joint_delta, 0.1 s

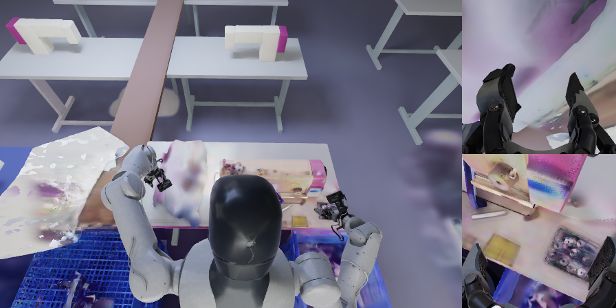R joints -104 -63 137 -114 -32 -45 64, 358 -447 163, 76 31 -57, 38 -92 1, 121. L joints -24 -61 73 -55 98 -24 51, 499 412 100, -2 -3 -100, -62 78 -1, 55. Camera -92 26 1271, 55 -1 -83, 0 -100 1

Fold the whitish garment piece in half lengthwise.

L525485509533549585510493
